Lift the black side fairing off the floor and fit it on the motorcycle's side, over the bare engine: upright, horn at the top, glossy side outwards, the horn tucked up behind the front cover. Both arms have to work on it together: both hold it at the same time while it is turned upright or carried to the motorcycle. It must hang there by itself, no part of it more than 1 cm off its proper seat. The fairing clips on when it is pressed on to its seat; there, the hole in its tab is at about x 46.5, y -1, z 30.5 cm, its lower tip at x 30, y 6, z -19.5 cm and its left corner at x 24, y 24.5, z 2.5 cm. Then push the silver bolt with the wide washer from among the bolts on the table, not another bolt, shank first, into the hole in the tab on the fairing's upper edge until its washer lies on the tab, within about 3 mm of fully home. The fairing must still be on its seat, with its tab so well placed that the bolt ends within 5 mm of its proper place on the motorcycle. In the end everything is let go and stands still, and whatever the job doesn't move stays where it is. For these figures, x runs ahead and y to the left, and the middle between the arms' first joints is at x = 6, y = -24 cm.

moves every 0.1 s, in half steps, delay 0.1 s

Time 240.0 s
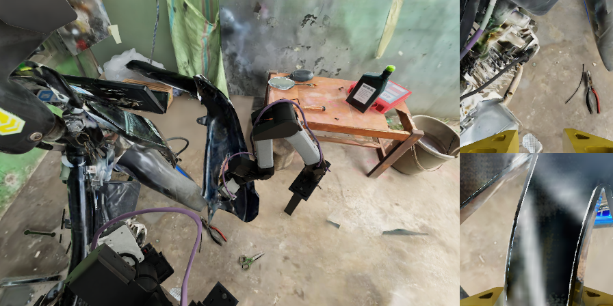C555 R493717365436576513437439548035 L451626273461578549577499563024

R568558504495486476490 L502572516485486494500
R558542486498486481490 L502574519488488494500
R552536483499488483490 L495554514492486496500
R555538486501492482490 L498556517491490494500
R557540489500494480490 L501562522489492496500
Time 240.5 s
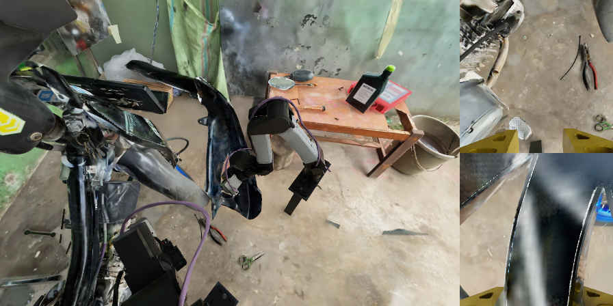C555 R495721368438578508434443549035 L455641277469586541578499562024

R553538490500494480490 L508576527487496492500
R538528494499496486490 L505562519489494496500
R520514497501498492490 L500560520493492498500
R510506500 L500562520496492498500
R506504501 L504574522493494498500
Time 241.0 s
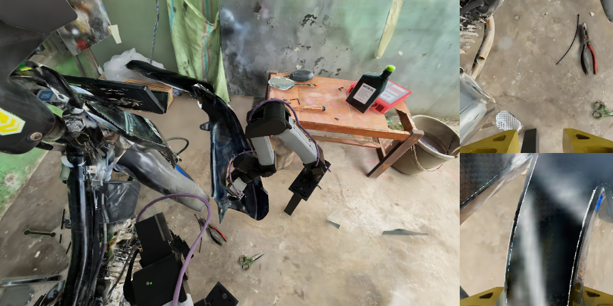C555 R501725367443582506429448547035 L458655281475591534580499560024

R506504501 L504580525494492499500
R506504501 L500578530500490503500
R504502502 L497574530504488505500
R504502502 L494574532506486508500
L491572537509486508500
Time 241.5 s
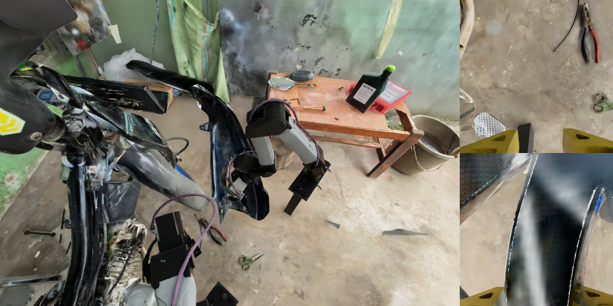C555 R502725367444583506428448546035 L462672284480594528580499561024

L491572537509488508500
L487572540509486508500
L486572541509488508500
L486570541509488508500
L482570539512488509500
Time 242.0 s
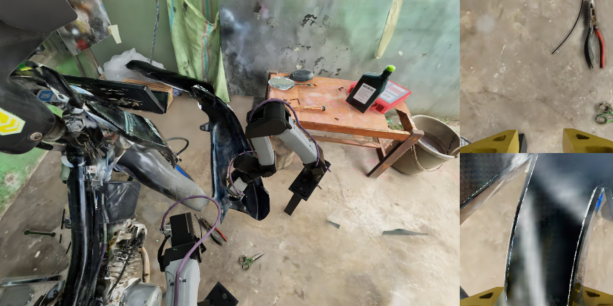C555 R502726367445583506428448546035 L463690289479594526578500563024

L480572540512490509500
L479568539512490509500
L476568538514486512500
L472568539518482517500
L471566535519480518500
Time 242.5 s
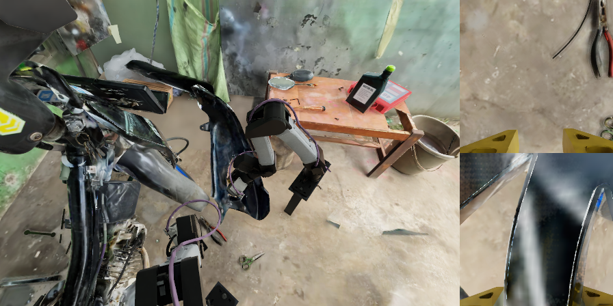C555 R502726367445583507428448546035 L462707293477594524575501566024

L468564537521476521500
L461562542525474523500
L461558545525472523500
L458558547527470525500
L454556555529470525500
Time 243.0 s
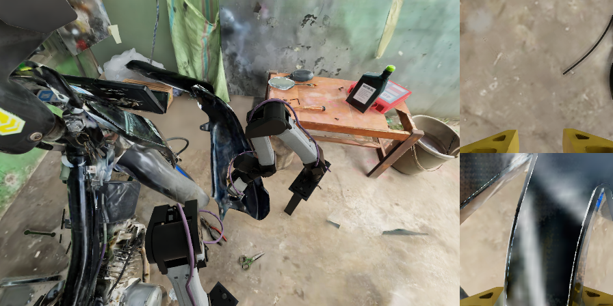C555 R502726367445583507428448546035 L459724295468592524568504574024

L455556550527472525500
L455558540524470525500
L454556535521470524500
L458556527518472524500
L465536514512478519500
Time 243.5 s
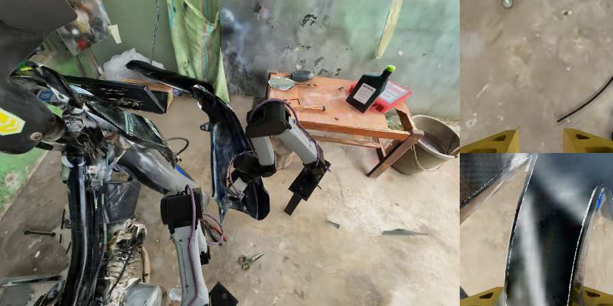C555 R502726367445583507428448547035 L453739304455584530556501583024

L470528503508480517500
L472526499507480515500
L473530498504482515500
L477530490501484514500
L479524486500484513500
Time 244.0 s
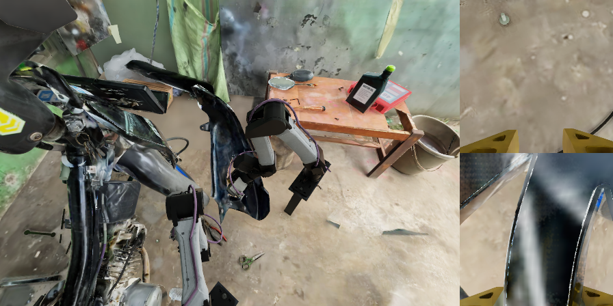C555 R502726367445583507428448547035 L449747309448579532549498587024

L480520487498486511500
L482518483498488511500
L484516482497488510500
L484518479497488510500
L483516481497488510500
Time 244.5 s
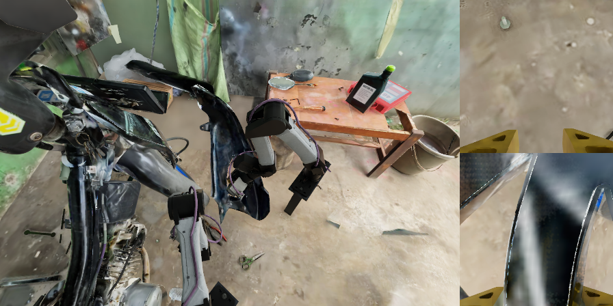C555 R502726367445583507428448547035 L447750311444577532546497589024

L486512478496490508500
L487508477494490509500
L489504476493492508500
L489504476493492508500
L491506472493492508500
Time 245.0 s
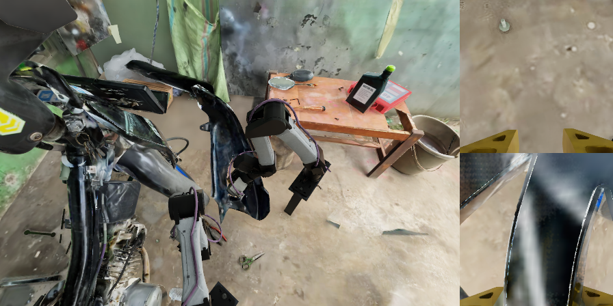C555 R502726367445583507428448547035 L446751312443576532545496589024

L492506473493492508500
L493506475494494505500
L495502484495496504500
L497500490
L500500493
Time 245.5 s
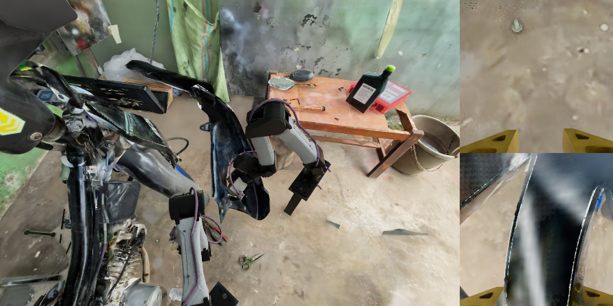C555 R502726367445583507428448547035 L445752309440575528542499591024

L501502494
L502502496
L502502496
hold
hold
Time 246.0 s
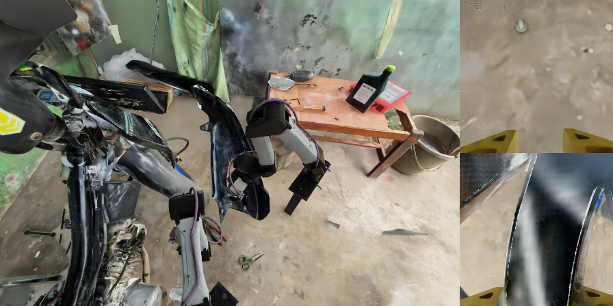C555 R502726367445583507428448547035 L445752308439575527541500591024

hold
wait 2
L487518512501490502500
L473536523501480502500
L459548531501472504500
L452548529501466504500
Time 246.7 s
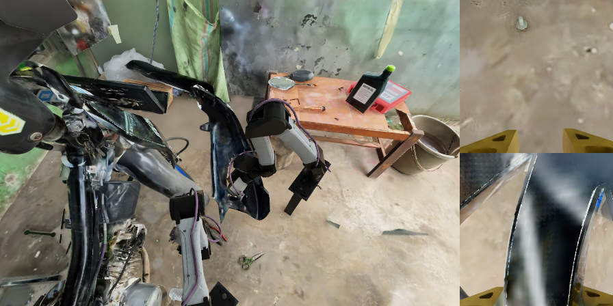C555 R502726367445583507428448547035 L443756311438574525538500593024

L447546520499464506500
L448548507494464505500
L448548504492464506500
L445542514495462506500
L440534520498464507500
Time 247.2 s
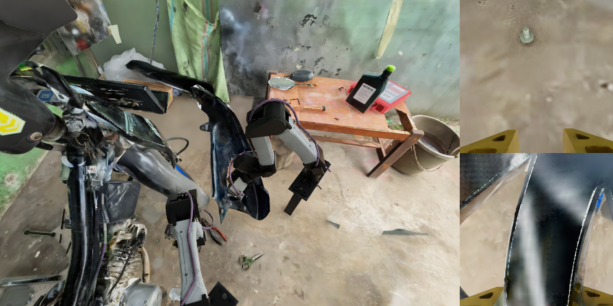C555 R502726367445583507428448547035 L434766317432573513518499598024

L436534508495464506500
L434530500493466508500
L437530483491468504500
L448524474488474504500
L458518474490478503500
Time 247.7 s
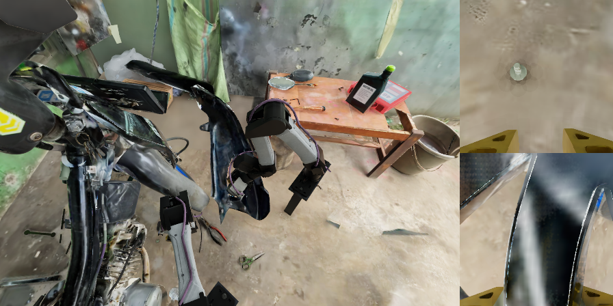C555 R502726367445583507428448547035 L421773322428570500497497600024

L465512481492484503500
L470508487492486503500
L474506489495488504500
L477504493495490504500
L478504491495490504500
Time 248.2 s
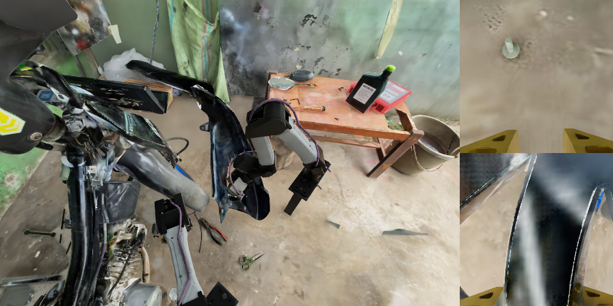C555 R502726367445583507428448547035 L415776320428569492488499599024

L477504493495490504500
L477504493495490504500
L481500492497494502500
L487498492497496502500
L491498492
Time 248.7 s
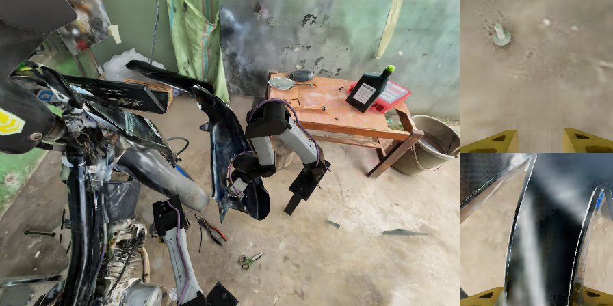C555 R502726367445583507428448547035 L412777320428568489483499599024

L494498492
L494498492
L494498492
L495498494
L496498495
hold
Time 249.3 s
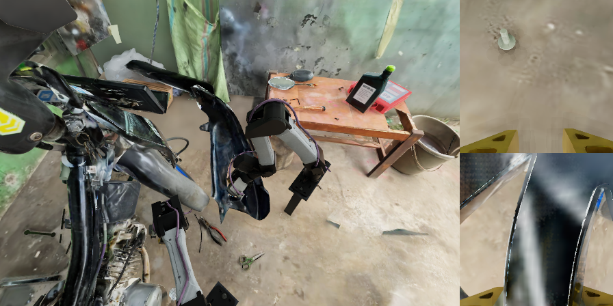C555 R502726367445583507428448547035 L411776320428568487483500598024

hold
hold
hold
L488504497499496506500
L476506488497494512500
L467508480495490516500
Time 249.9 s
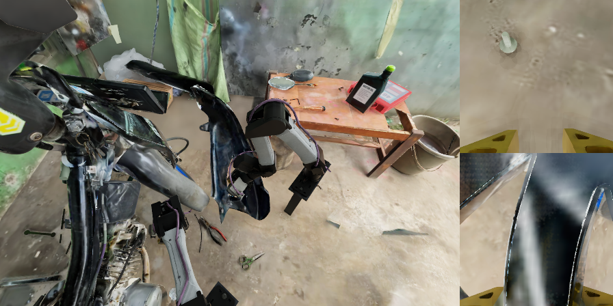C555 R502726367445583507428448547035 L410777319427567486482500598024

L464508472493490518500
L463504475495490519500
L463502478493490520500
L465500481495492519500
L469498486493494518500
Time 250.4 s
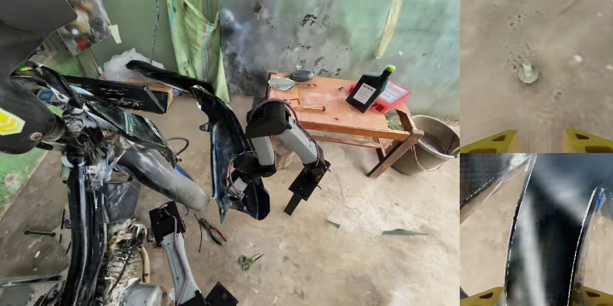C555 R502726367445583507428448547035 L403780314421557478474501596024

L475496487494494515500
L482496493496496511500
L485494497497498510500
L485496497497498510500
L484498495497498510500
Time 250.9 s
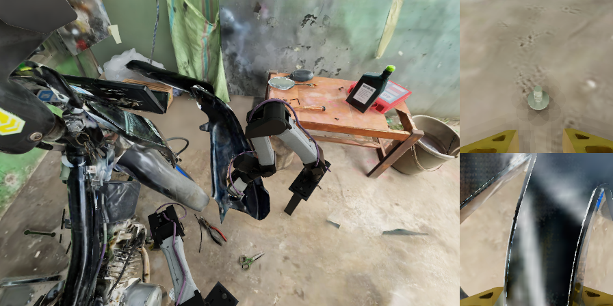C555 R502726367445583507428448547035 L400780312418551474471501596024

L482500493497496510500
L484498495499498508500
L487496500499498506500
L492494503
L496494505
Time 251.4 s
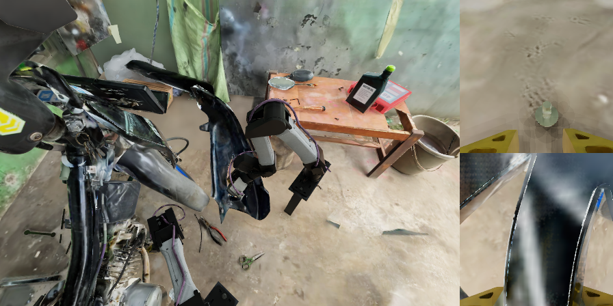C555 R502726367445583507428448547035 L397781310417547471468501595024

L499496506
L500498503
L500498503
L498498504
L501498504
L499498506
L500498503
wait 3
L493504500501502502492
L486508498501500502492
L489508498500500500495
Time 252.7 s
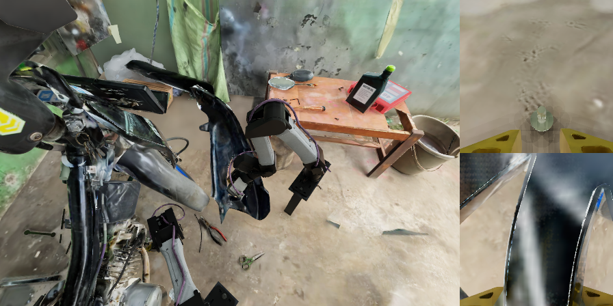C555 R502726367445583507428448547035 L396780310416546472469501595019

L485510494
L487510492
L488510494
L488510494
L488510494
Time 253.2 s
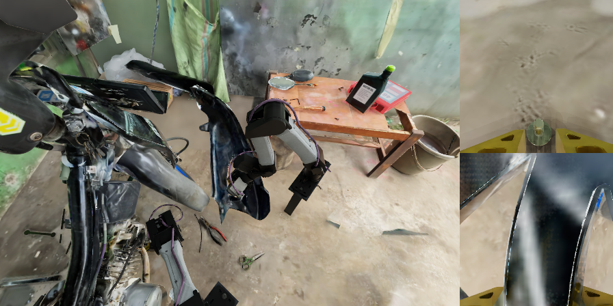C555 R502726367445583507428448547035 L394781310416546471468501595016

L486510495
L485508497
L492508499
L496508501
L498508504
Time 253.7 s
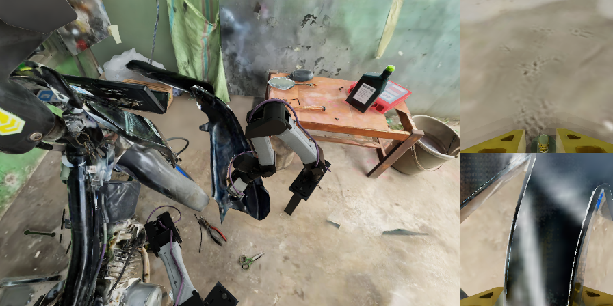C555 R502726367445583507428448547035 L392782309416545470468502595016

L500506503
L500506503
L498506501
L498506501
L500508500
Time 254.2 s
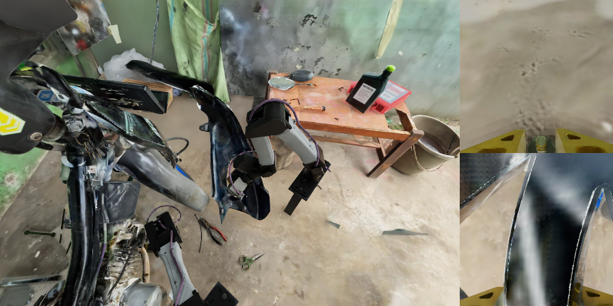C555 R502726367445583507428448547035 L391782309416545471468502595016

L501506502
L501504502
hold
hold
hold
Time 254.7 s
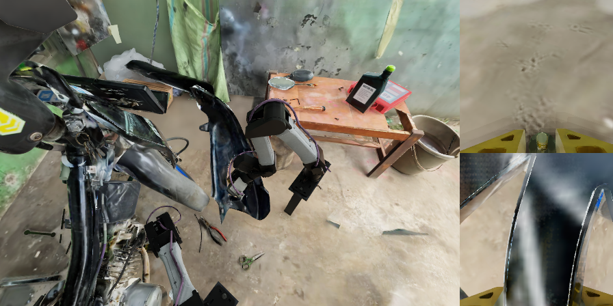C555 R502726367445583507428448547035 L392783309416547472469501595016

hold
L500498500501500502484
L500498500501500502484
L500500500501500502495
hold
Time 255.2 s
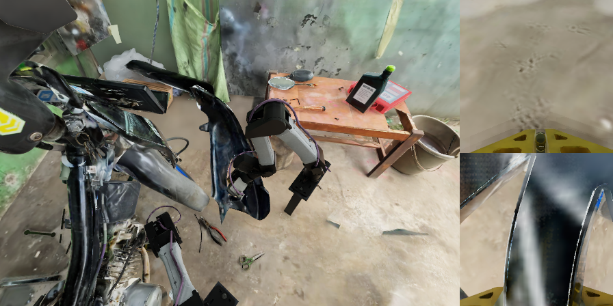C555 R502726367445583507428448547035 L391783309416546472469500595005

hold
hold
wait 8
L502494499
L504490499
L515478503
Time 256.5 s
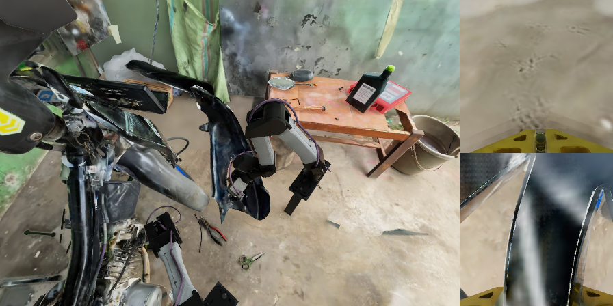C555 R502726367445583507428448547035 L392783309416546472468500595005

L524468515
L516468521
L504468532
L489468536510500503496
L484468535510498503496
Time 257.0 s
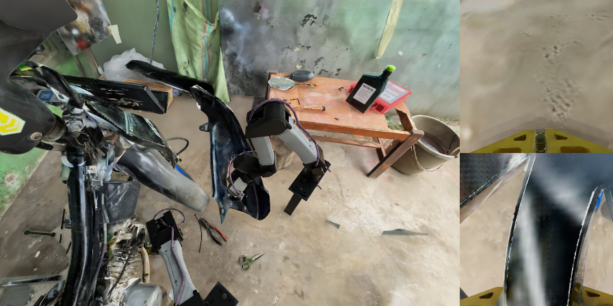C555 R502726367445583507428448547035 L397783305417546470469506595005

L484468535510498503496
L483468538511500504496
L484472535511500504496
L491482524507500502496
L499496508
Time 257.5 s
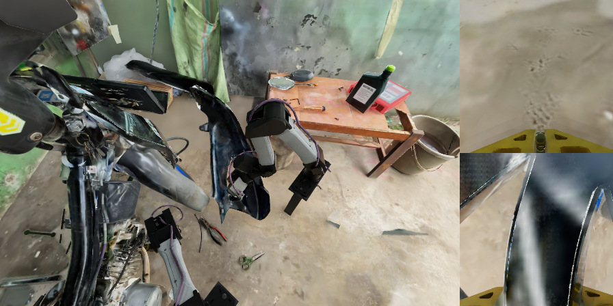C555 R502726367445583507428448547035 L394779309416546471468502595005

L504506499
L505506496
L502506496
L502506496
L502504496
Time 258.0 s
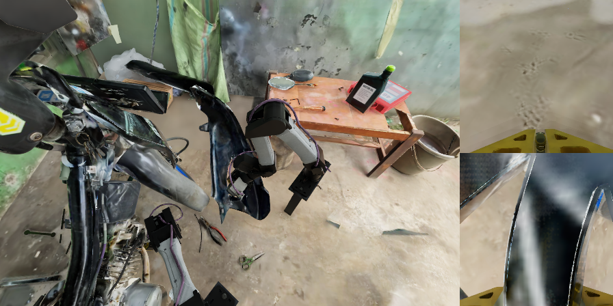C555 R502726367445583507428448547035 L394778310416546472468501595005

L502504496
L502504496
L502504496
L502504496
L502504496
L502504496
L502504496
L502504496
L502504496
L504504495
L502504496
L528502511503506490496
L553498527504512482496
L559494531504514479496
L559474551512514476496
L552456566519514475496
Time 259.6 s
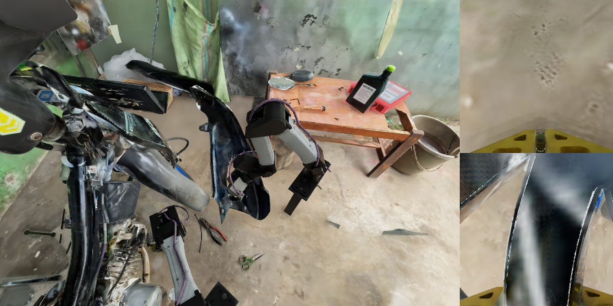C555 R502726367445583507428448547035 L404782309419553475475508597005

L535456559520510480496
L546456553517516482496
L557462539514522482496
L548468526510518487496
L550462530512522489496
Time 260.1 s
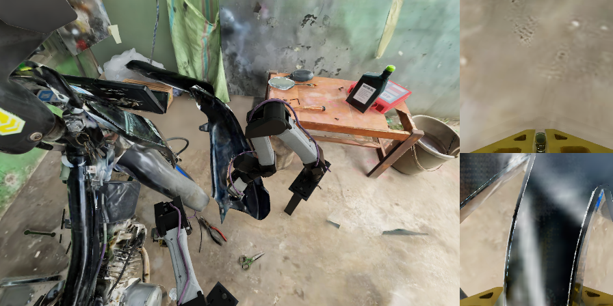C555 R502726367445583507428448547035 L416777313426565485486506599005

L551450537514526492496
L544446535514526495496
L548440534514530495496
L549440528514534492496
L536442528514528495496
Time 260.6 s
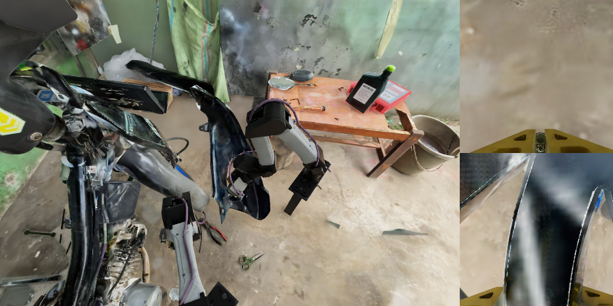C555 R502726367445583507428448547035 L428772312429571497502506600005

L538440524512530493496
L541438524512534493496
L532440526514528495496
L536436518511530494496
L539432515512534493496
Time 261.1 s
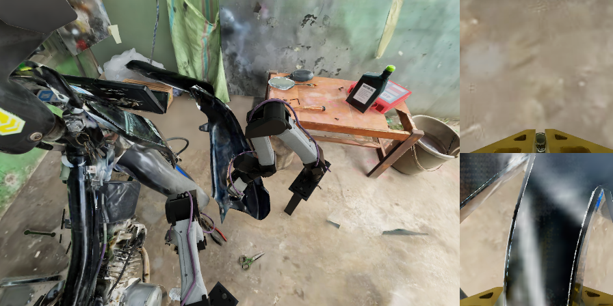C555 R502726367445583507428448547035 L437764307435575509521507598005

L533436520514530495496
L534428515511530494496
L533424517511532492496
L528428517510528493496
L528422514507528492496
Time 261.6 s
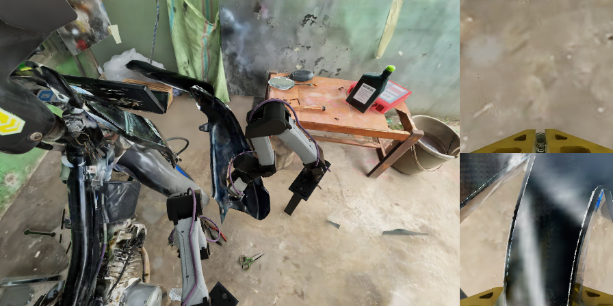C555 R502726367445583507428448547035 L445754303442579519538505593005

L530420513504526489496
L529420508503524488496
L529416505502524489496
L530418497498526487496
L533418487493526488496
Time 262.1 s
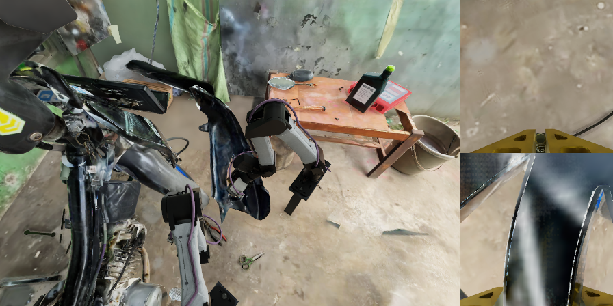C555 R502726367445583507428448547035 L450739303450582527550502587005

L532414483492526486496
L532416483492526486496
L531416479489526486496
L529418473486526485496
L529422465483526485496
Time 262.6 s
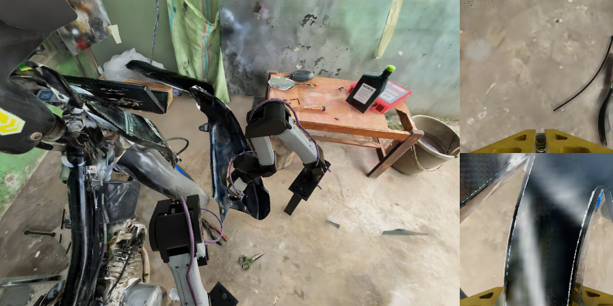C555 R502726367445583507428448547035 L455721301460586532562499578005

L528426464481526485496
L526430455480524487496
L525432451479520489496
L522436453482516489496
L517432457484512492496
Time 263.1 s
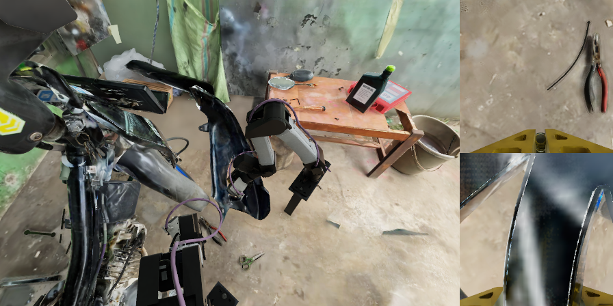C555 R502726367445583507428448547035 L459703298469589534572498570005

L513428458488510494496
L511428459489508496496
L507424460492506496496
L504422459492506496496
L503424460492506496496
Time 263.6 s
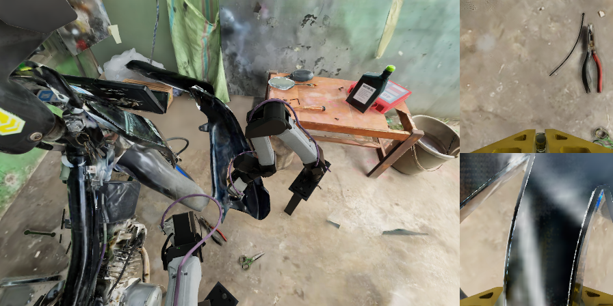C555 R502726367445583507428448547035 L460688293472591532575499567005

L501420459493508498496
L501420459493508498496
L500422460495508496496
L497418462495508496496
L495416464495508496496
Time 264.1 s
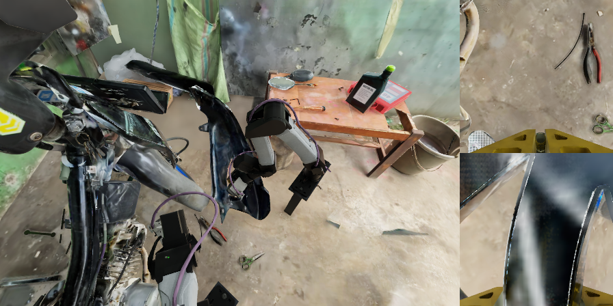C555 R502726367445583507428448547035 L459672287473591531576500565005

L496420465498508497496
R483476471506502508490 L492406463505506504496
R464452442512502513490 L489392458512504509496
R456440433516504518490 L485388461515502513496
R452434444517506519490 L485396464517500515496
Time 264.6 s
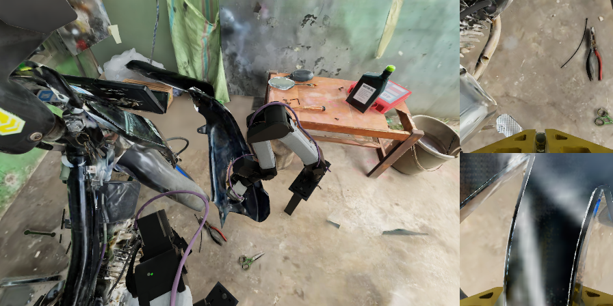C555 R499722358441580507428444541035 L455651281469589534575500566005

R460442470518516517490 L486412465515500513496
R475464494514520509490 L492438473512502509496
R479464499516520508490 L490434477513502510496
R476462488518518511490 L487426477514504512496
R470452477519516515490 L481410475519500515496
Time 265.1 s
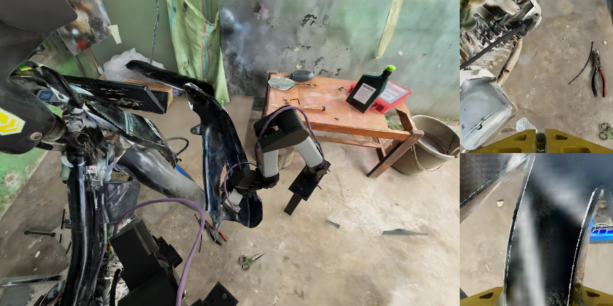C555 R493714351434574513434435539035 L452638275463585538572501569005

R471456485517514515490 L488426484518504514496
R465446481520516520490 L489420483521506517496
R461436479525520523490 L485410477523506520496
R456424465527522529490 L479398473528500524496
R453414458528520534490 L483400481531504527496
